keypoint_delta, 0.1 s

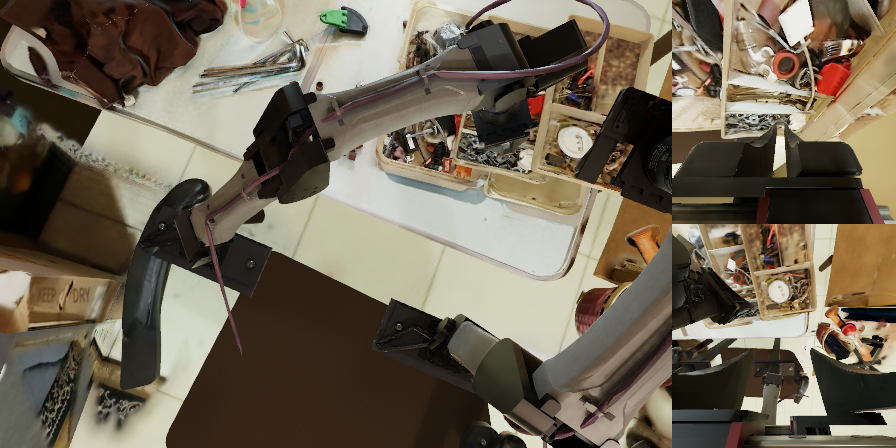R 338 537 140, 19 88 44, 92 -1 -38, 87. L 267 707 235, 36 93 6, 92 -36 17, 11. Camera 853, 0 99 15, 100 0 0

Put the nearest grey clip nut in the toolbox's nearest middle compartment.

R500500500 L499500500493502506502498508
